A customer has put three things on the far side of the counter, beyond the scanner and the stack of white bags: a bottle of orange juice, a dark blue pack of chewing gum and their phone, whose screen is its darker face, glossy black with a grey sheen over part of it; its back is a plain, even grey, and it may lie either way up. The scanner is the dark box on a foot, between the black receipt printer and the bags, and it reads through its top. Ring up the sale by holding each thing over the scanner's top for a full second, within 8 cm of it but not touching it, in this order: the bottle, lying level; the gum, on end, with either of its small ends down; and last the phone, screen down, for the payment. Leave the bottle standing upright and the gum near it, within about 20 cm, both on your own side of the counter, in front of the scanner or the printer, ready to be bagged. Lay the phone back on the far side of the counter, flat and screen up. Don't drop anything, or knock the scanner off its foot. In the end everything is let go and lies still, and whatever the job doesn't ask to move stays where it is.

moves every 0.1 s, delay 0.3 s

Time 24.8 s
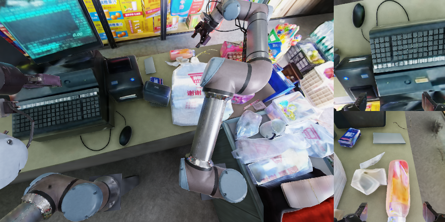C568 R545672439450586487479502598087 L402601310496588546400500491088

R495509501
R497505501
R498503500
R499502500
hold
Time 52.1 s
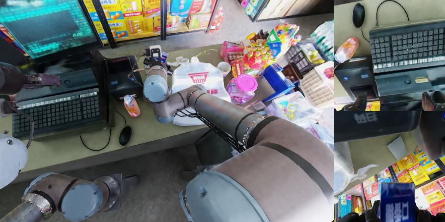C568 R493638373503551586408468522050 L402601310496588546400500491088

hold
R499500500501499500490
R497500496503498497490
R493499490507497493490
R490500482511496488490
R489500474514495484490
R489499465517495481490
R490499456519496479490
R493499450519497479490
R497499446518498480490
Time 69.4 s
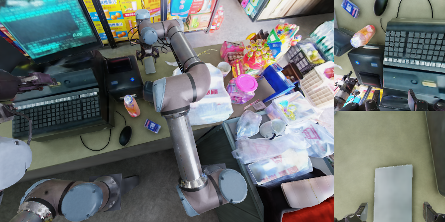C568 R472699417503599483402500478087 L403601310509581557406526479049

R502506499499501500460 L501500500510489482500
R501504499 L500500500510489482500
R501502500500500500460 L500499500510489482500
R501502500500500500460 L500499500509489482500
R501502500500500500460 L500499500509489482500
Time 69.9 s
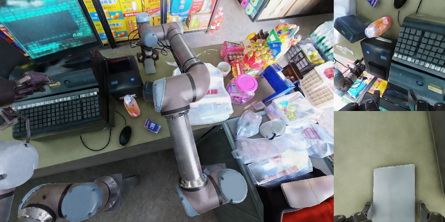C568 R472703417504598483402500479071 L403601310517573566415545472049

R501502500500500500460 L500499500509489482500
R501496500 L500499500509489482500
R501491500 L500499500509489482500
R501485500 L500499500509489482500
R501480500 L500499500509489482500
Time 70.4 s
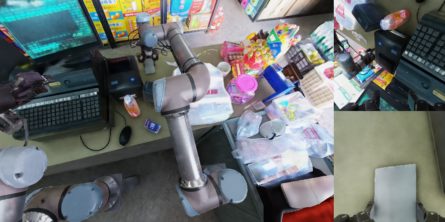C568 R472703417504598483402500479068 L403601311521562575429563468049

R501475501 L500499500509489482500
R501473501 L500499500509489482500
R501473501 L500499500510489482500
R500473501 L500499500509489482500
R500478501 L500500500507491486500
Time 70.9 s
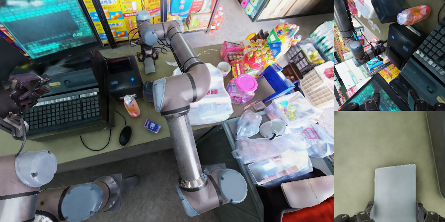C568 R472700416504598482402500479068 L403600311523551583446578467049

R500479501 L500500500507492487500
R500480501 L500500500506493488500
R500481501 L500500500506493488500
R500482501 L500500500506493489500
R500482501 L500499500506493489500
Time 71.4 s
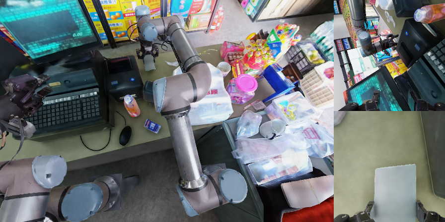C568 R472693416504598482402500479068 L403600311521540589463588470049

R500483501 L500499499505494490500
R500484501 L500499499505495491500
R500485501 L500500499504495491500
R500486501 L500500500504495492500
R500487501 L500500500504496493500
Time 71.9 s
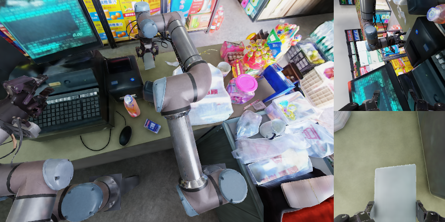C568 R472689416504598482402500479068 L403600311519532593476593473049

R500488501 L500500500503496494500
R500488501 L500500500503496494500
R500489501 L500500500503497495500
R500490501 L500500500502497495500
R500491500 L500500500502498496500
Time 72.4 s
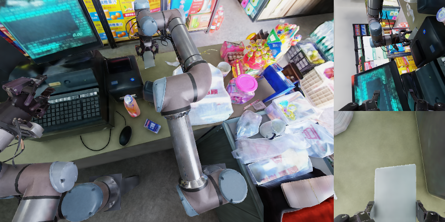C568 R472686417504598482402500479068 L403600311517527595484596476049

R500492500 L500500500502498496500
R500493500 L500500500502498497500
R500492501 L499500499502498497500
R500492501 L499500499502498497500
R500492501 L500500499502498497500
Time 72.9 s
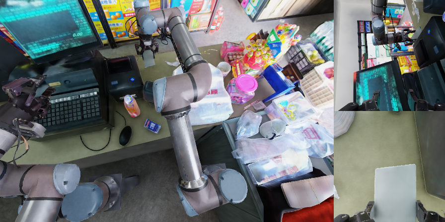C568 R472685416504598482402500479068 L403600311515524596489597478049

R500492501 L500500500502498496500
R500493501 L500500500501498496500
R500493500 L500500500501498496500
R500493500 L500500500501498497500
R500494500 L500500500502498497500
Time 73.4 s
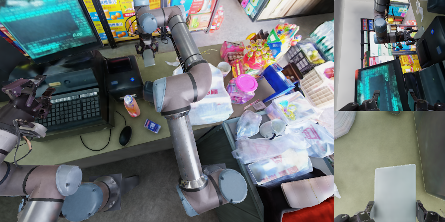C568 R472683417504598482402500479068 L403600311514521597493598480049

R500494500 L500500500502498498500
R500495501
R500496501
R500496501
R500497501
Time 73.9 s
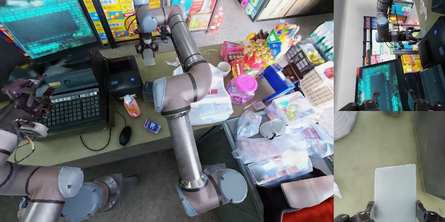C568 R472682416504598482402500479068 L403600311513519597497598481049

hold
hold
hold
hold
hold
